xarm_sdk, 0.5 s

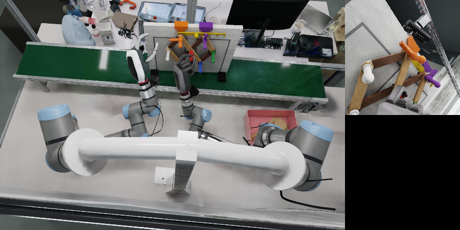R 667 -25 470, 94 -29 20, -2 53 85, 13, tips -36 114 196, -34 144 197, -24 122 123, -46 121 109, -64 115 91. L 595 181 673, 53 -64 56, 33 76 56, 52, tips 39 97 200, 35 163 201, 26 121 119, 47 120 105, 66 113 87. Camera -203 24 1623, 40 3 -92, 8 -100 0
right.set_servo_cartesian([667.4, -24.6, 469.8, 76.7, 29.1, 66.4])
right.set_gripper_position(118)
right.move_thumb(-36.2, 113.8, 196.4)
right.move_index(-34.4, 143.7, 197.3)
right.move_middle(-24.4, 121.6, 123.2)
right.move_ring(-45.5, 121.0, 108.8)
right.move_little(-63.9, 115.1, 90.5)
left.set_servo_cartesian([595.5, 181.2, 672.5, 44.9, 38.1, 8.2])
left.set_gripper_position(452)
left.move_thumb(38.8, 97.4, 200.1)
left.move_index(34.7, 162.7, 201.3)
left.move_middle(26.2, 121.0, 119.5)
left.move_ring(47.4, 119.9, 105.2)
left.move_little(65.7, 113.3, 87.3)

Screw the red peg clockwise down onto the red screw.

right.set_servo_cartesian([668.5, -23.8, 468.3, 87.7, 5.6, 70.1])
right.set_gripper_position(0)
right.move_thumb(-36.2, 113.7, 196.4)
right.move_index(-34.4, 143.6, 197.3)
right.move_middle(-24.3, 121.6, 123.1)
right.move_little(-64.0, 115.0, 90.7)
left.set_servo_cartesian([595.4, 181.2, 672.5, 44.9, 38.1, 8.2])
left.set_gripper_position(506)
left.move_index(34.7, 162.6, 201.3)
